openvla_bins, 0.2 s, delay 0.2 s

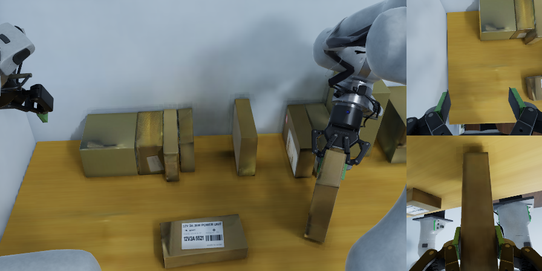R 310 91 1045, -28 95 -9, 92 25 -30, 49. L -352 -33 834, -2 38 92, 100 -5 5, 88. Camera 892, 0 -77 -64

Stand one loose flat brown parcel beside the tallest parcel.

128 128 128 128 128 128 25 128 128 128 128 128 128 255
